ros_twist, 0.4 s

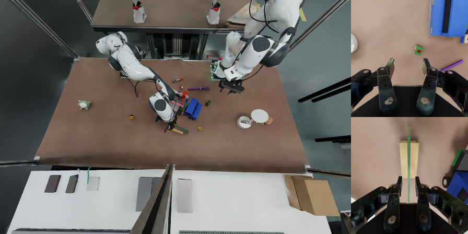R 649 17 150, 8 23 -97, -94 35 1, 26. L 452 368 364, 5 -2 -100, -42 -91 0, 49. Camera 877 25 1053, -31 0 -95, -2 100 0

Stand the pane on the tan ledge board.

right_twist: {linear: {x: 0.002, y: 0.003, z: -0.010}, angular: {x: 0.00, y: 0.00, z: 0.00}}
right_gripper: {position: 0.026}
left_twist: {linear: {x: 0.000, y: 0.000, z: 0.000}, angular: {x: 0.00, y: 0.00, z: 0.00}}
left_gripper: {position: 0.049}
